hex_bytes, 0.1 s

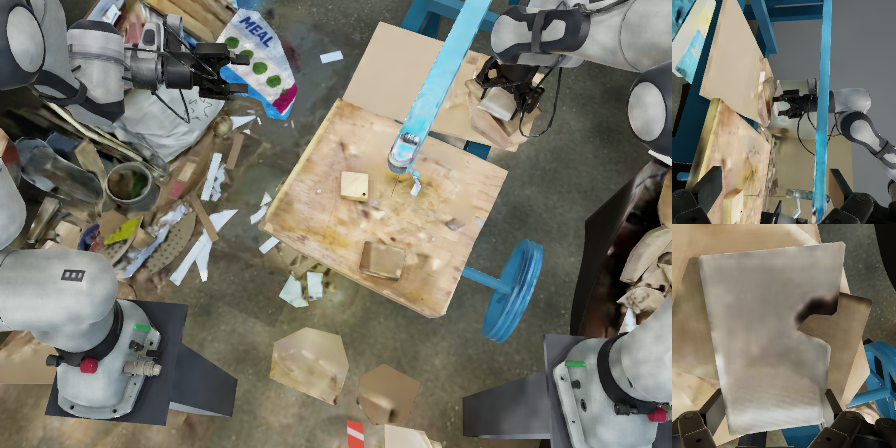R 387 1042 726, -9 99 -14, 74 -3 -67, 81. L -175 899 704, 98 18 6, 18 -98 2, 88. Camera 1057, 0 92 38, 100 -1 0

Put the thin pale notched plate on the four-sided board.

8067FF7F680080080088B80080080080080080000A
